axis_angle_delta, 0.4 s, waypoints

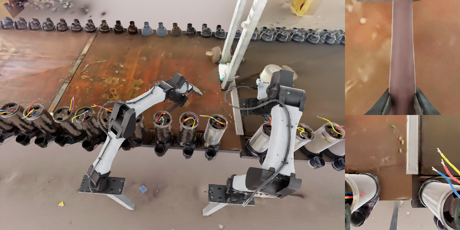R 278 -355 304, 47 0 -88, 1 -100 1, 98. L 476 -57 101, 44 -36 -82, -66 -75 -3, 20. Camera -182 -42 903, 56 4 -82, 7 -100 0

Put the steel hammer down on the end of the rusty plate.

left position: -2.9 -6.3 -5.4; rotation: 0.04 0.18 -0.98 14.3; gripper: 0.0
